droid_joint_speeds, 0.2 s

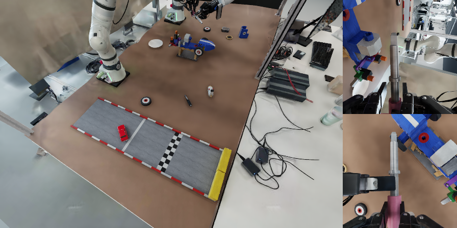R joints 38 29 33 -87 -26 123 115, 328 143 295, 19 18 -97, -56 -79 -25, 22. L joints 3 18 -25 -121 -63 97 35, 368 129 283, -55 -79 -26, 2 -33 95, 30. Camera 846 -1128 869, -28 48 -83, 87 49 -2

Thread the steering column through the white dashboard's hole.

[-0.01, -0.03, 0.01, -0.05, 0.01, -0.01, -0.02, 1.00, 0.01, 0.00, 0.02, 0.02, 0.02, -0.03, -0.01, 0.66]
